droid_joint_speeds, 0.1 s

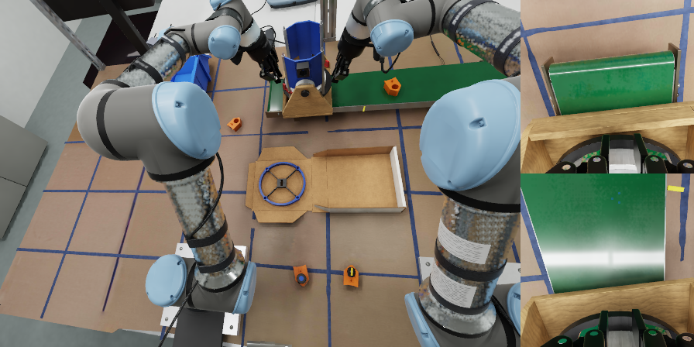R joints 101 -59 79 -117 -74 108, 666 -35 158, 3 31 -95, -100 9 0, 24. L joints -90 -121 -78 -72 72 276, 686 161 158, -3 -30 -95, 100 -9 0, 24. Camera -2 2 859, 40 24 -89, 9 -97 -22

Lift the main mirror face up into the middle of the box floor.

[0.01, 0.01, 0.01, -0.02, 0.00, 0.01, 0.73, -0.01, -0.01, 0.00, 0.01, 0.00, -0.01, 0.72]
